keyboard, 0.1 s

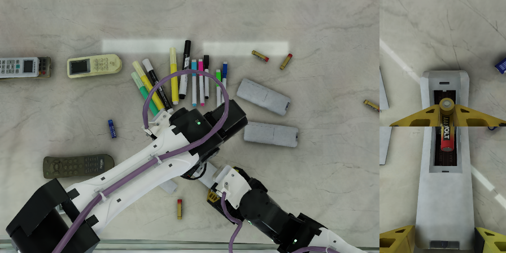R 57 833 35, -58 67 47, 63 1 77, 44. L -17 801 99, -10 99 4, 64 3 77, 9. Camera 847, -1 98 20, 100 1 0

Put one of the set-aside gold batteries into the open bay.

R> x10 L> f1 x6
